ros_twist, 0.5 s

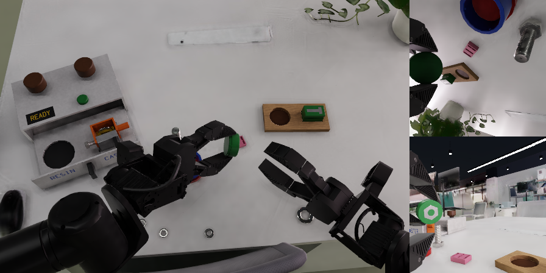R 434 -111 120, 71 70 0, 0 0 -100, 74. L 469 -35 117, 44 -73 -52, 63 -17 76, 50. Camera 147 37 767, 47 -4 -88, -8 -100 0

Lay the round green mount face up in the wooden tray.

right_twist: {linear: {x: 0.000, y: 0.001, z: 0.000}, angular: {x: 0.00, y: 0.00, z: 0.00}}
right_gripper: {position: 0.074}
left_twist: {linear: {x: 0.001, y: -0.017, z: 0.003}, angular: {x: -0.23, y: 0.16, z: 0.18}}
left_gripper: {position: 0.007}
